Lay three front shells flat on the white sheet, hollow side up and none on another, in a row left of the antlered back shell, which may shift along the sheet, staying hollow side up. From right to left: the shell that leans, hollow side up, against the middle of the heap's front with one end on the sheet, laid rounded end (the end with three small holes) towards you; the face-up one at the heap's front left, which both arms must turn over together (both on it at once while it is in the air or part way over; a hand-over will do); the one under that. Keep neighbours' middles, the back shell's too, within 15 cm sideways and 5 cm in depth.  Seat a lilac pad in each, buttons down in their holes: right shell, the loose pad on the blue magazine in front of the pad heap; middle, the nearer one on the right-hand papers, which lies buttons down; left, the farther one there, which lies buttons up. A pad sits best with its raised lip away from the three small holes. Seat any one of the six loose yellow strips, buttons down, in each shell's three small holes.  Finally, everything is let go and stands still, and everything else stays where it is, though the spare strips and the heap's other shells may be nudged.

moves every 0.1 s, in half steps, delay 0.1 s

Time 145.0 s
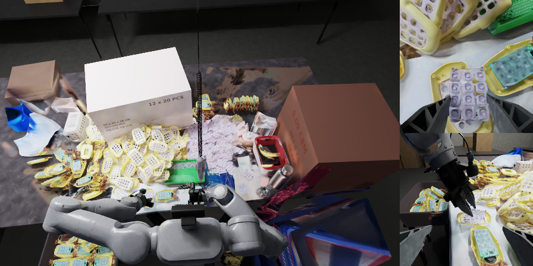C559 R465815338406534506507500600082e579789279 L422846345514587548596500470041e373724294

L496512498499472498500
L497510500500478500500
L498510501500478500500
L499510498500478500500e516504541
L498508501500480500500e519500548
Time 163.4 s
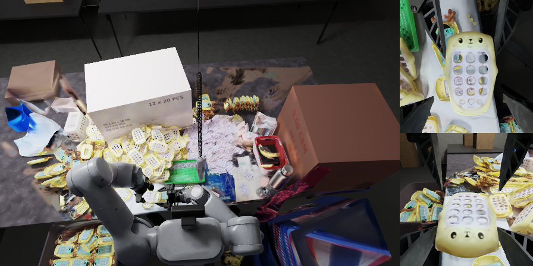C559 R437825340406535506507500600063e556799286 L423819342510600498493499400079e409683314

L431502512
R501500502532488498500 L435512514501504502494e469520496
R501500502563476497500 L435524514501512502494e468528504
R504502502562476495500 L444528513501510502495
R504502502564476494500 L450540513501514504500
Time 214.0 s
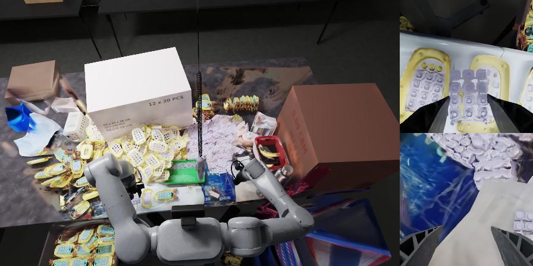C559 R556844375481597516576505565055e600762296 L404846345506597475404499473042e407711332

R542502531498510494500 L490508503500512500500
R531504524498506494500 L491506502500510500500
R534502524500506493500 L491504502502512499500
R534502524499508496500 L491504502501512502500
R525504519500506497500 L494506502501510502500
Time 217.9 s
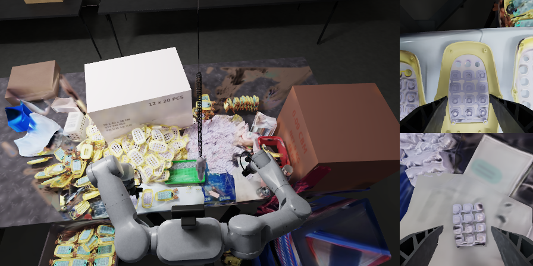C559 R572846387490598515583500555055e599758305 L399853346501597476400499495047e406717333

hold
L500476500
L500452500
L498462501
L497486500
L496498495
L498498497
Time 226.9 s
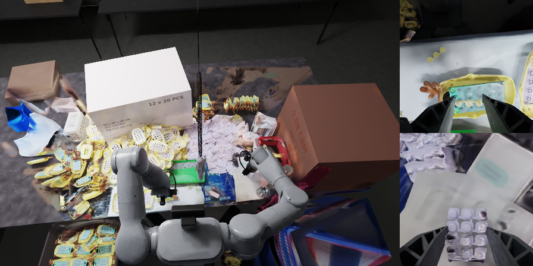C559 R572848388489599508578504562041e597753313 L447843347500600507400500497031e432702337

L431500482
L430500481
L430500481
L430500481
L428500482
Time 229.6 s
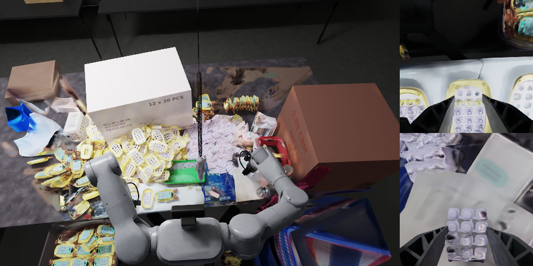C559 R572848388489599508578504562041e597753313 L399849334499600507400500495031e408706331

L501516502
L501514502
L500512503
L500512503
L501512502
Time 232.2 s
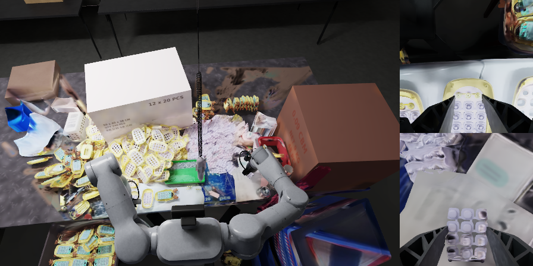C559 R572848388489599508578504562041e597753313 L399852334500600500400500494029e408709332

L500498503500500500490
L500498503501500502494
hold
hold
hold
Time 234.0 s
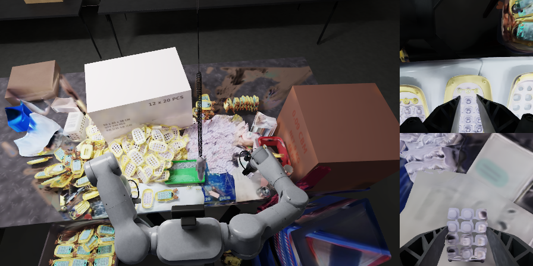C559 R572848388489599508578504562041e597753313 L399848335499600500400500494018e408706331

hold
hold
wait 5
R476490485504496509500
R451480469510494520500
R451480462511494521500
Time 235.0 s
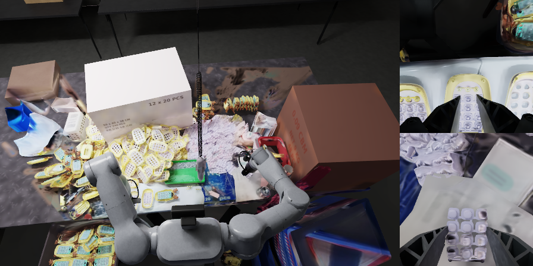C559 R568846387484598510577506564041e598752311 L399847335500600500400500494018e409705330

R456482458511494521500
R450480458510492523500
R454484460509492521500
R452482461511494521500 L508486501494490495538
R448480459511494521500 L518474501487482493538
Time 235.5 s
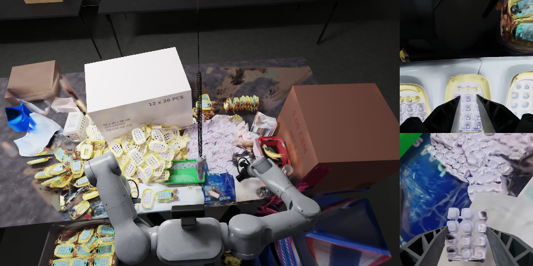C559 R554840378463591519571514569041e604748301 L400847334500600498400500492024e409704330

R453482458509494521500 L517472512488482494525
R452482461509494521500 L521472511488482494506
R448480459510494523500 L523470510487478493500
R451482459509492521500 L520472510488480494500
R453484458509492521500 L519472511488482494500
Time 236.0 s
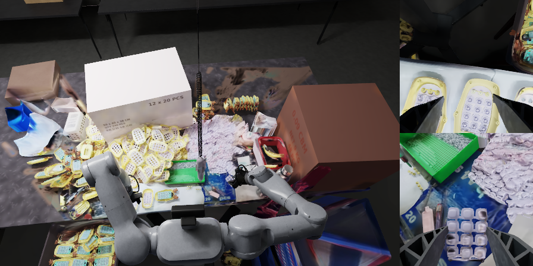C559 R541834369444579526563520575041e607744293 L405840334508599486404504473055e410699328

R447480457511494524500 L520470510487480493500
R450484458509494521500 L519472511490482493500
R448486459509494521500 L517472509488482494500
R442480461511494524500 L520472507487480493500
R447484460509494521500 L519474508488482491500e496494495
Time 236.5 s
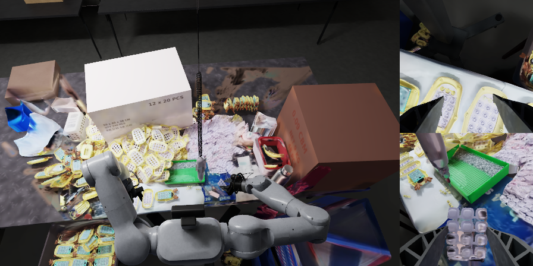C559 R527828361428562530554524581041e608742290 L411833334519595475411506456055e411697327

R446484466509496521500 L518474507487482493500
R438480469513496523500 L520472507487480493500
R438482469511496521500 L518474507490482493500
R435480471510496523500 L515474506488482491500
R432478477511498524500 L516472505487480490500
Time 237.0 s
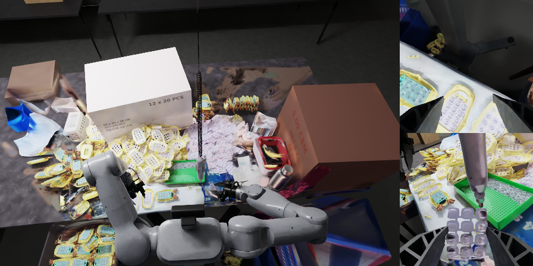C559 R513822354416543533546524585041e608745290 L417825335532590469421507440055e412696327

R433480478513498523500e489546499 L515476506488480491500e491500494
R430480481513498523500e486554498 L516478501488480491500e485500494
R428480485511502524500 L521474504489480489500
R429482486510502523500 L519474505490482490500
R430480491513500523500 L516478505490482490500e451502472
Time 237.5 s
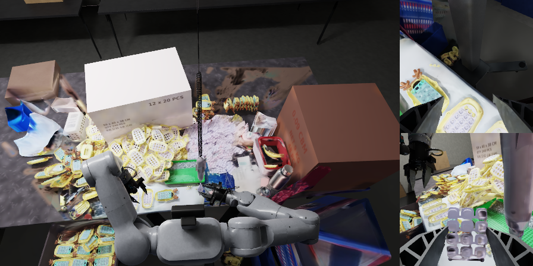C559 R496816351410521537541522588041e604756291 L422819336546582466434506425055e410696326

R427480490513500523500 L521476504490480487500e431506459
R428480492513502523500 L523474510493478485500
R427476490512500526500 L524474509493478485500
R429476489512496526500 L522474506491478484500e460508470
R437480490511496521500e454564495 L521476504492482486500e460510470
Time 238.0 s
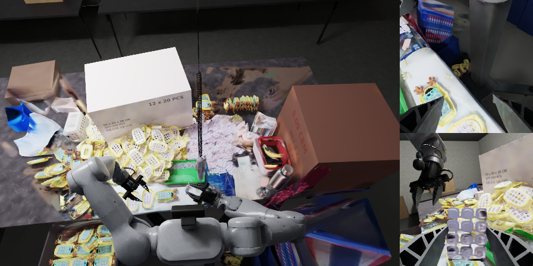C559 R479810349408497539537518591041e596770293 L427812336561573468450505414055e401697320

R437478487514492525500e448564495 L522474509495478484500
R435472484515490529500 L527470509493474480500
R450482488510492520500 L517480499495482486500
R455480487510488520500 L518480501495482486500e450516455
R452476484514484525500 L525472503493474480500e439524441
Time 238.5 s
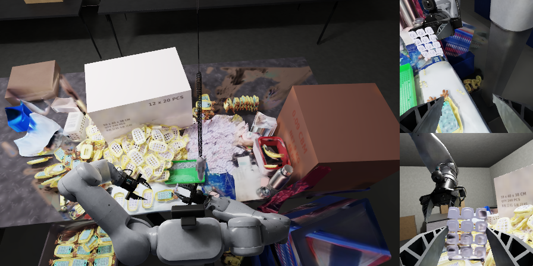C559 R465804346408474530527514595041e584783294 L433806337575562477467504406055e394698314

R463482491511488517500 L522478506497480482500
R467484490511488514500e454530502 L518482504496484485500
R470482487512486516500e450530500 L521478504495482486500e461522452
R471484489509488518500 L517480499493482488500e452528441
R481492492506492511500 L515482506499488488500
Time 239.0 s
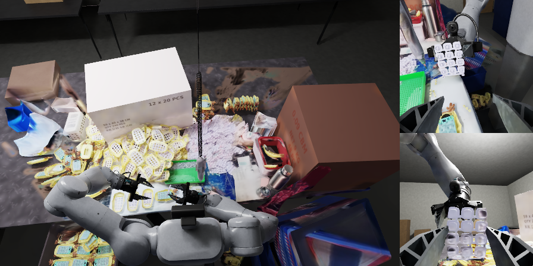C559 R457799342411457515513507599041e573791297 L438801338585551488485502401055e384703304

R484492495505494506500 L511488504498492491500
R484490492504492509500e470518493 L511488501498490491500e474524462
R482492493504492509500e463520488 L510490500497490492500e470530455
R486494498503496508500 L511488504500492493500
R489496496502496506500 L509488506501494494500
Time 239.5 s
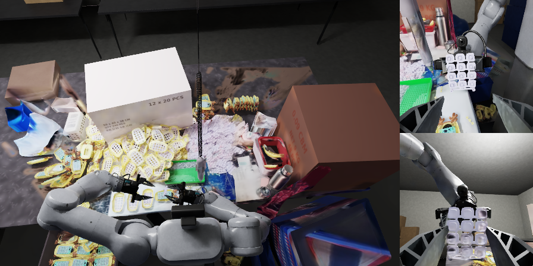C559 R453797340414450506506503600041e565794297 L440798339589544495494500400055e377708294

R489494496504496505500 L507490502498494494500e486516475
R489494496504496505500e474512489 L506494501498494494500e485522474
R491494494504494505500e471516485 L507492502501494494500
R493498498 L505494504
R496500501
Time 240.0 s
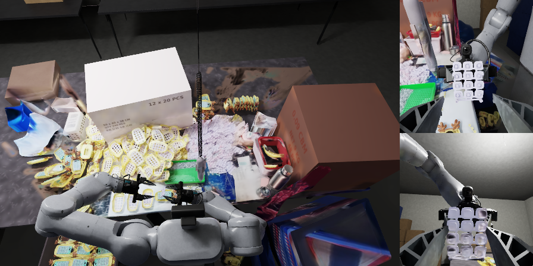C559 R451795339416446501502500600041e561796296 L442796339591541499499500400055e375711290

Le497508492
Le497508492
hold
hold
hold
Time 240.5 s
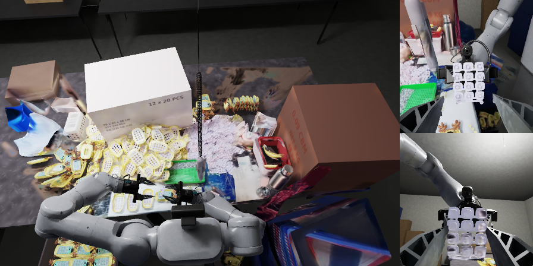C559 R451795339416446501502500600041e560797296 L442796339591541499499500400055e375711290

L513502497498500497500
L523506497
L526508498496502495500
L522508496
L513506497e497514500
L509504498e495512496
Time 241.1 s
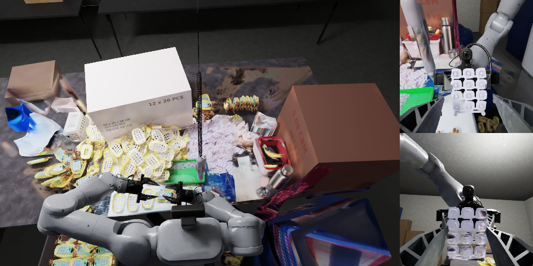C559 R450795339416446501502500600041e560797296 L447797339592538498498498400055e375713292

L510504500
L512506499
L512506499
L512506499
L509506498
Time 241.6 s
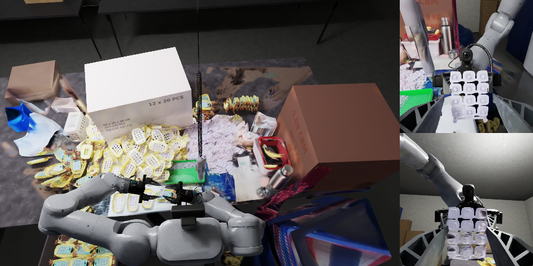C559 R450795339416446501502500600041e560797296 L450798339593538498498498400055e374714292

L503504498499500498494
L502502499499500498494
L500502500500500500488
L500500500500500500488
L499500498500500500488
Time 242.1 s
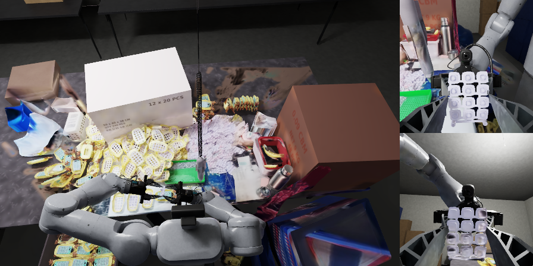C559 R450795339416446501502500600041e560797296 L451799339593537497498498400044e375715293

L498500501500500500491
L498500501500500500494
L500500500500500500494
L500500500500500500504
hold
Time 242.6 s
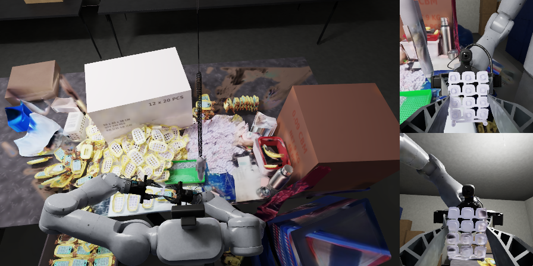C559 R450795339416446501502500600041e560797296 L451799339593537497498498400042e375715293

hold
hold
R500500500501500502515
R500500500501500502515
R500500500500500500510
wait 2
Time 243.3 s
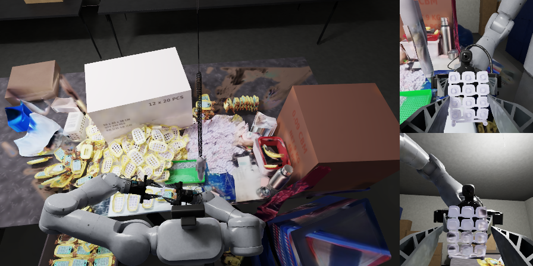C559 R450795339416446501502500600055e560797295 L450799339593537497498498400042e375715293

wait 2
R524514499
R552530498500502497500
R564546501498504494500
R543532500e510504467
R543522497497508482500e538494448 L477516500503512510500
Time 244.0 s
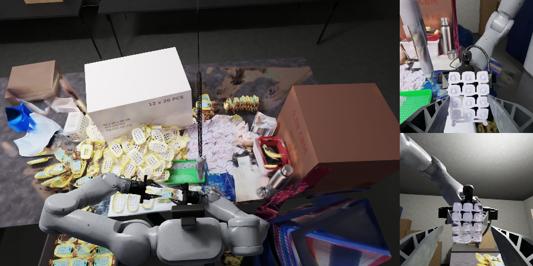C559 R459800339415447502502500600055e565795293 L450799339593537497498498400042e375715294

R556516497494514472500 L456530501507526520500
R567516492492516466500 L446536506511530524500
R561514491492516463500 L447536503511530524500e511500527
R563512490493514465500 L447536503510530523500e507506522
R568510493493514465500e580432456 L448536507510528523500
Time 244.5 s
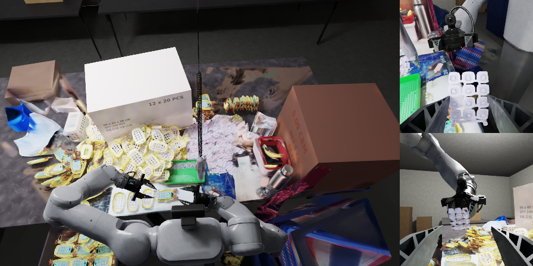C559 R472804339406471516516503599055e582787282 L439806338582554480475503403042e378713300

R573512497490512464500e575424463 L449536506511528521500
R576510497492510466500 L451534502511528521500
R552508495495506476500 L468522502507516512500e500510503
R552508498494504479500 L472518503507514510500e496514498
R564508504492506473500 L464526502508520514500
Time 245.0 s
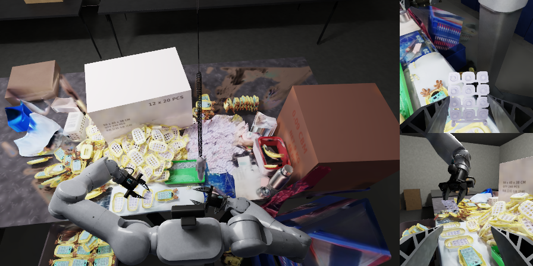C559 R487806339403498526526504597055e599769276 L427814339566569469453505412042e380714305

R562510505495506474500 L468522504508518514500
R561510501493504475500 L469522506510518513500e497510500
R570510502492504473500 L464524502511520514500e494516495
R565510503495502474500 L468522502510518510500
R565510503494502472500 L470524503510518510500
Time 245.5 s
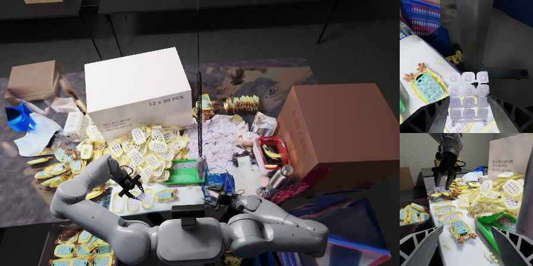C559 R503808342407520531532503595055e608747280 L418820340550579465437505422042e379716305

R572510505491506472500 L464528502511520511500
R565510503493504475500 L468524502510518510500
R566512500494502472500 L467524503511518511500
R571510504493504470500e475386552 L464526502514520512500e488518484
R568506506494504472500e471402545 L473524501512518509500e487520483
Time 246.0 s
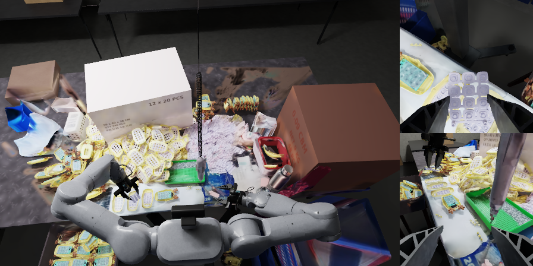C559 R520810344416542534538501592055e609722290 L408827340533588466423504436042e379718305

R536508498495500484500 L468528502513520507500
R510502497 L456536501519528511500
L452538499520528510500
L456538498520528507500
L454540500522528509500
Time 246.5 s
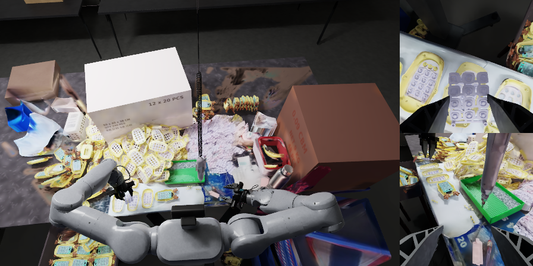C559 R526810344420550534539500592055e605711294 L395836342516596475410504457042e375723299

L456540498522528509500e489510473
L460536498519526505500e493504480
L465528497515522506500
L470524497512516506500
L488514497507508502500
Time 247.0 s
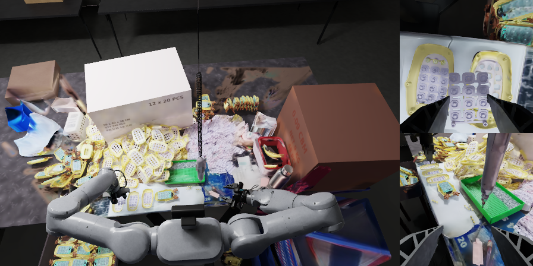C559 R526810344420550534539500592055e605711294 L384844343504599490402502480042e373726293

L489514496506506501500
L486514498507508502500e502490506
L485514494504508502500e503488508
L486508498505508504500
L490506503506506501500
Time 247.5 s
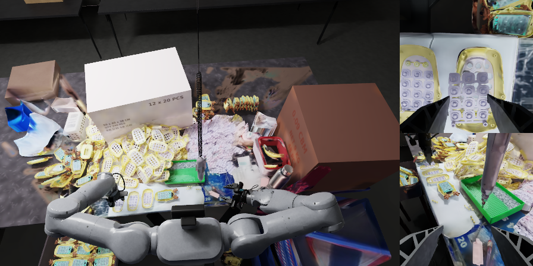C559 R526810344420550534539500592055e605711294 L380847343501600496401501488042e373725292

L493508498503504500500
L492508499504504502500e502494506
L492508496504504502500e502492506
L492506499501506502500
L497504500
